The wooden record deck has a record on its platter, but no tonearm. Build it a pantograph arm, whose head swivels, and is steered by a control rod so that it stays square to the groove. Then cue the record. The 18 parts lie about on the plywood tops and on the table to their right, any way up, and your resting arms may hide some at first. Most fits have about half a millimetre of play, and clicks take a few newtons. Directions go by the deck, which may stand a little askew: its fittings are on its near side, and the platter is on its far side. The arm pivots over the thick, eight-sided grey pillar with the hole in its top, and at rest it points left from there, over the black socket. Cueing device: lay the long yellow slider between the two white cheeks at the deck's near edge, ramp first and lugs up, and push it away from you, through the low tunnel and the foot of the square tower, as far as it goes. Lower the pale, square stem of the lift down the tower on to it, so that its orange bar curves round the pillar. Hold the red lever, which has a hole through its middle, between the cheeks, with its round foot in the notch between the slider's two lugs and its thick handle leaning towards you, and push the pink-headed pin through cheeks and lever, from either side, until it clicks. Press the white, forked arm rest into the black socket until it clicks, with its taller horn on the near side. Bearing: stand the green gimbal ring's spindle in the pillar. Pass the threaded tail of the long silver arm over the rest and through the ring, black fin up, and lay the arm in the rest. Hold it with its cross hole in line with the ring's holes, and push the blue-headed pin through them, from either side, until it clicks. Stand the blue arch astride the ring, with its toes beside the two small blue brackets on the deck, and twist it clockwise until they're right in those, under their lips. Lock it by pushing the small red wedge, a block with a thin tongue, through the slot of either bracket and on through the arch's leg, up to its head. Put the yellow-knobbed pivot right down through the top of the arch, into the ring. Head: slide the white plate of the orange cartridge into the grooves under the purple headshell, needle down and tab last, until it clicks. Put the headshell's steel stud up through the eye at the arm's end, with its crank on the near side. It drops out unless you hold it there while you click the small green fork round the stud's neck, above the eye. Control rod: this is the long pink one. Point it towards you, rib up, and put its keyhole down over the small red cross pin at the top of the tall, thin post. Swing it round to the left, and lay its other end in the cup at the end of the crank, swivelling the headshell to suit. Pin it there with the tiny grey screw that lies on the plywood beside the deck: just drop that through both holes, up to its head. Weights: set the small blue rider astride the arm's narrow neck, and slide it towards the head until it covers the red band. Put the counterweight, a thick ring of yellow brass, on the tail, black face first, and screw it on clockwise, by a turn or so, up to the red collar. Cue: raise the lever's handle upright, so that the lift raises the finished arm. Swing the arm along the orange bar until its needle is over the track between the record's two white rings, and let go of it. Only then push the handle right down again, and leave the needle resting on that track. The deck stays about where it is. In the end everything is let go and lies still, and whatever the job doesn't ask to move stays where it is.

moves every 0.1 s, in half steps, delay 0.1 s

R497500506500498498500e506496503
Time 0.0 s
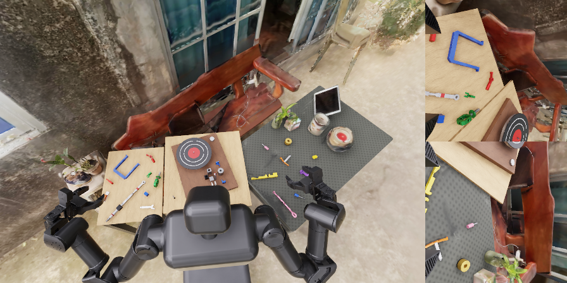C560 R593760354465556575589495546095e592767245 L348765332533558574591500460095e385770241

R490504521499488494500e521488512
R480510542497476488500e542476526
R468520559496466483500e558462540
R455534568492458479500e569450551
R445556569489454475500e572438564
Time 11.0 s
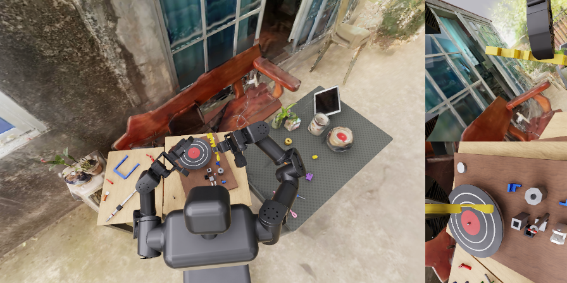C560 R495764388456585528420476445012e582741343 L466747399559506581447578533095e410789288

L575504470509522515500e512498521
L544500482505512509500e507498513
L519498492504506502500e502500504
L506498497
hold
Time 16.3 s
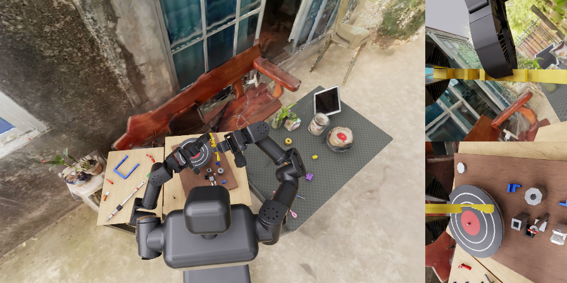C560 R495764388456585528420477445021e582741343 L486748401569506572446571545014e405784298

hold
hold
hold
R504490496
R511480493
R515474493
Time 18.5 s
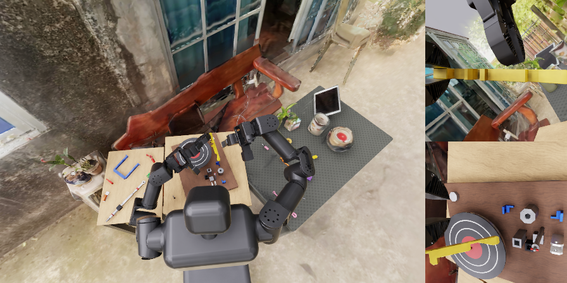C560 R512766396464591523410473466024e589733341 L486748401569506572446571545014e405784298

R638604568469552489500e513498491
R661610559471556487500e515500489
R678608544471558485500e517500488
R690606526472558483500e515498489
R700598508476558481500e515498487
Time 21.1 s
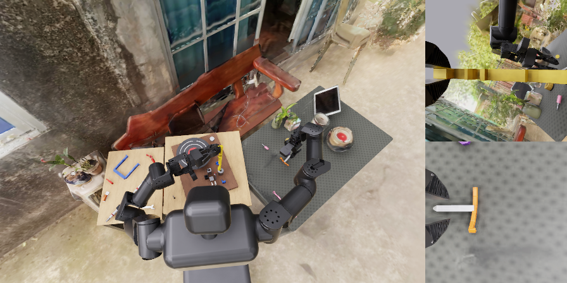C560 R614814400507600493431510572024e597732334 L501744379589504546456537582014e392774301

L505502490
hold
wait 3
L507498495502504500490e502500502
L528492481508512501490e507498513
L556486460516522502490e513492529
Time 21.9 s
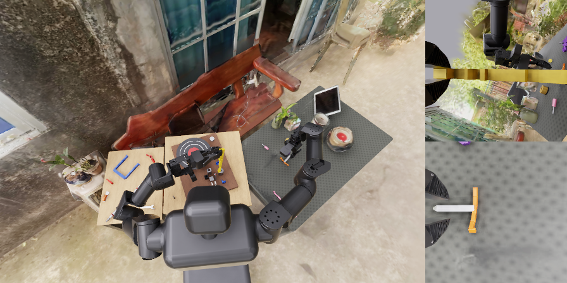C560 R614814400507599493431510572024e597732334 L504744375591505540460531586014e391772304

L583482434522534504490e522486544
L600486410527544509490e528480559
L608496386533552513490e533470568
L606512364538560518490e537462574
L594536347542566524490e540452577
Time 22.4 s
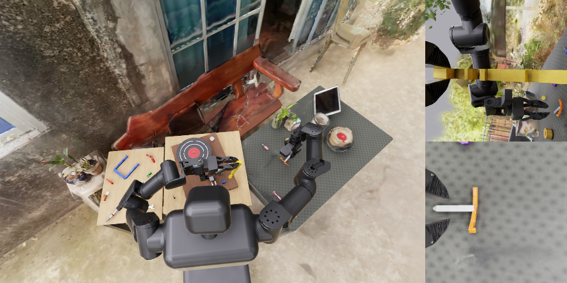C560 R614814400507599493431510572024e597732334 L526743354600507507492508599014e397768315

L571564340543570531490e542442577
L542594343544572537490e543434573
L508620360546570543490e541426569
L472636383545566549490e540422560
L441644413545562553490e539420552
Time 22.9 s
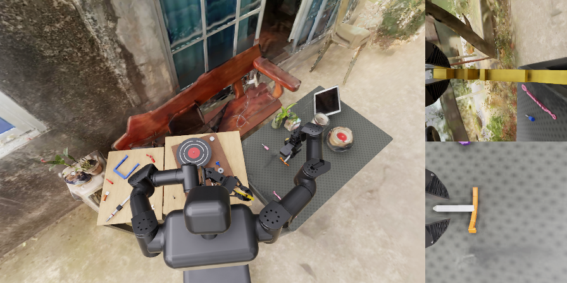C560 R614814400507599493431510572024e597732334 L537764316579544458555478581014e407753333

L419640445543556555490e538422544
L404626476539550554490e535428536
L399604502533540550490e528434525
L408580515528530541490e520444518
L428556519521522532490e515458512
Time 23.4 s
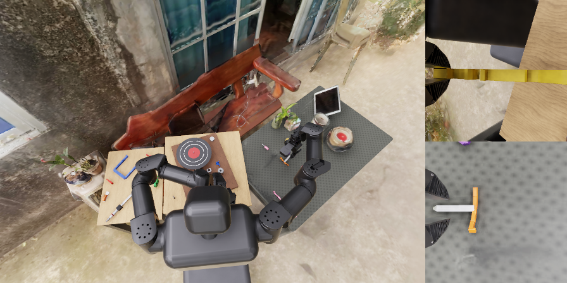C560 R614814400507599493431510572024e597732334 L515795307528585455591492541014e415736342

L456532514512512519490e509476507
L483512506503504506490e504490502
L496502502
hold
hold
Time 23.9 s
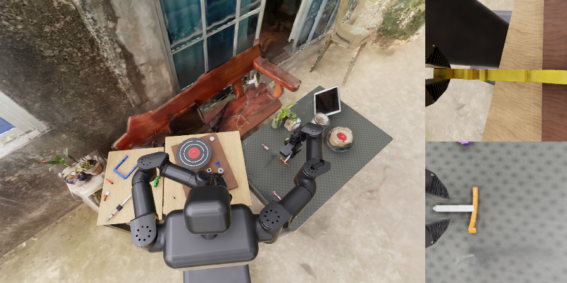C560 R614814400507599493431510572024e597732334 L507801309514591460594500533014e417731344

hold
L496500502500500500505
L492502503
L491506513504500502500
L490510521506500503500
L491512527508500503500
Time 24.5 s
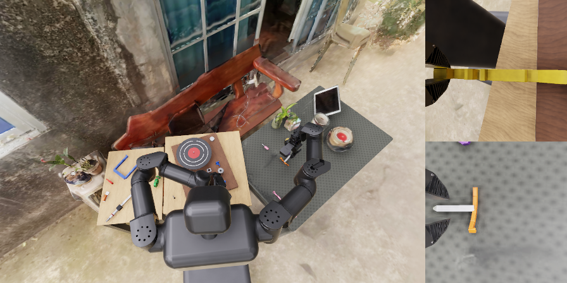C560 R614814400507599493431510572024e597732334 L506802310514591461594500534014e416730343

L489514527508500503500
L492510519
L492508519504500502500
L491510525506500503500e502476502
L491512529508500503500e502472504
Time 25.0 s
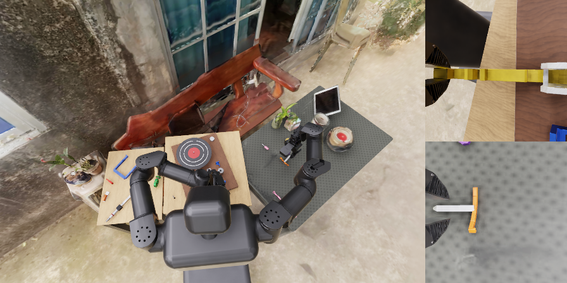C560 R614814400507599493431510572024e597732334 L504805317512593466594500533014e415728344

L489512529508500503500
L492508519
L494508519506500503500
L491510525508500503500
L489510529508500503500
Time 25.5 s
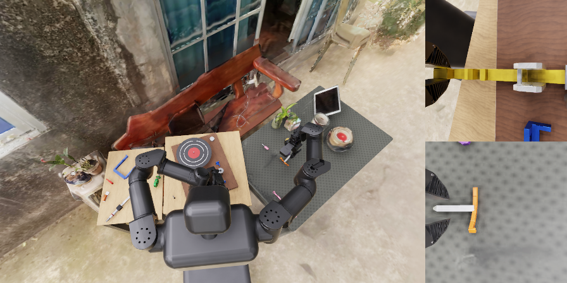C560 R614814400507599493431510572024e597732334 L502807322510595471594500533014e415724344

L489510529506500503500e504474502
L494508521e506472503
L492504523504498502500
L492504521
L492502521
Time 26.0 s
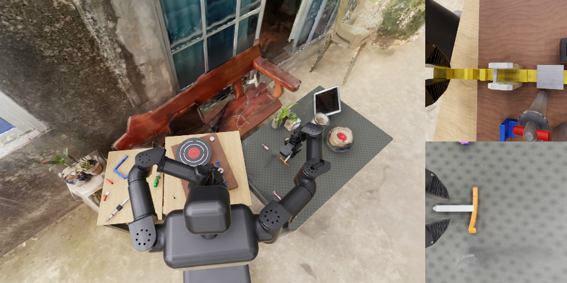C560 R614814400507599493431510572024e597732334 L500809328509596475594500534014e415720344

L492502521
L494502519502500500500e500484500
L494502517e502480500
L494502517
L494502521
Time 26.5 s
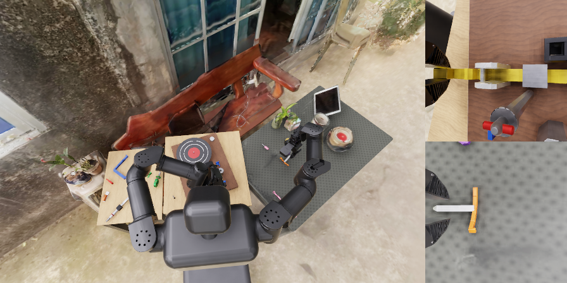C560 R614814400507599493431510572024e597732334 L499809331509596474595500532014e414718344

L494502523
L491502527
L491502529506496503500
L491502533506496503500
L490502535506496503500
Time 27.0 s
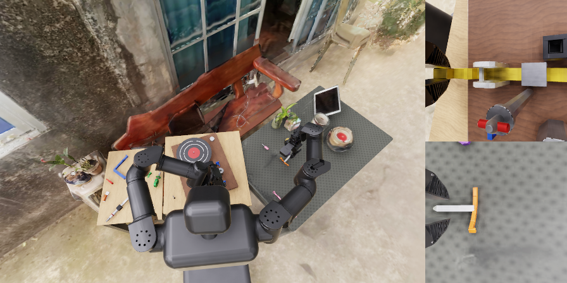C560 R614814400507599493431510572024e597732334 L499809331509596473595500531014e414717344

L490502537506494503500e498484500
L490500535506494503500e498482500
L495498514
L497500508
L497500510
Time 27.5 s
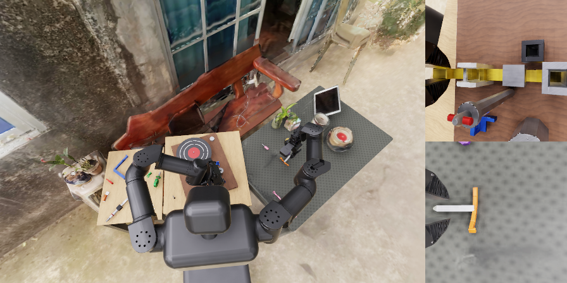C560 R614814400507599493431510572024e597732334 L497809336508597475594501533014e414716344

L497500512
L497500514
L496500516
L496500516
L496500518
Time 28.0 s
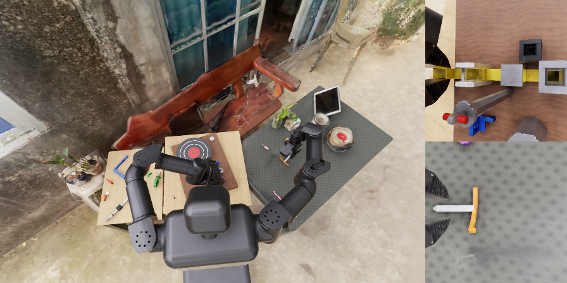C560 R614814400507599493431510572024e597732334 L497809337508596474595501532014e414716344

L496500516
L497500514
L497500514
L499500512
L499500506
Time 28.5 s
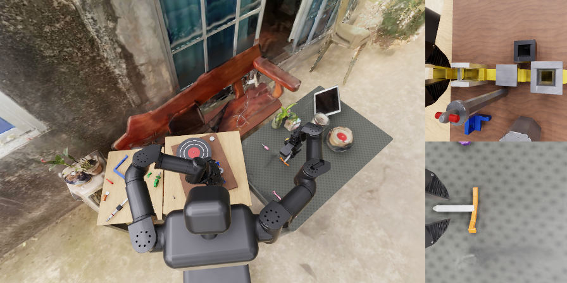C560 R614814400507599493431510572024e597732334 L496809338508597475594501533014e413716344

hold
hold
L499500506502500500490
L497500508
L497500510
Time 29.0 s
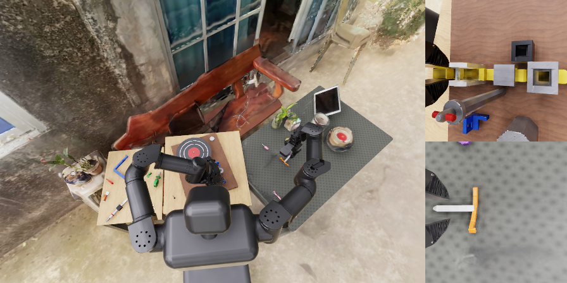C560 R614814400507599493431510572024e597732334 L496809339508597476594500533014e413716344

L497500510
L497500510
L497500508
L497500510
L497500510
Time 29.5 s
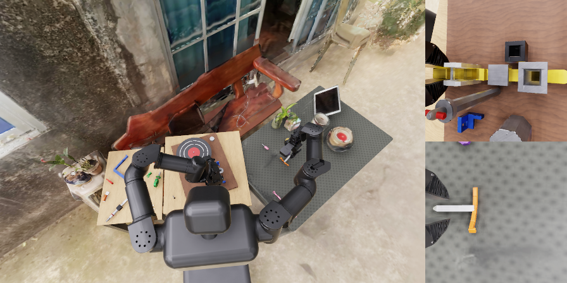C560 R614814400507599493431510572024e597732334 L495809341508597476594500533014e413715343

L497500508e504486500
L498500504e504486500
L498500504
hold
hold
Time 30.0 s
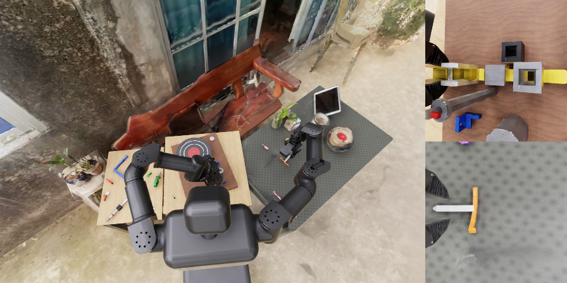C560 R614814400507599493431510572024e597732334 L495809341508597476594500533014e413714343

L500500502500500500515
L500500502500500500515
L500500502500500500513
L500500498500500500506
hold
hold
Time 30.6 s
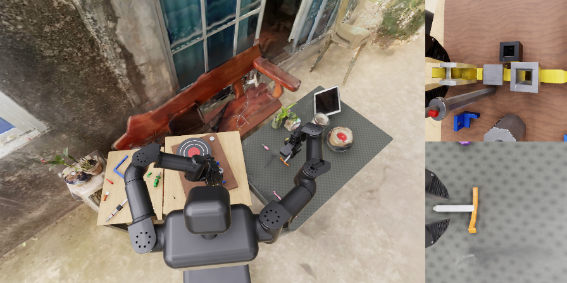C560 R614814400507599493431510572024e597732334 L495809342508597476594500534028e413713343

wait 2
L500488496
L503478492
L505470492
L505470492
L505468494
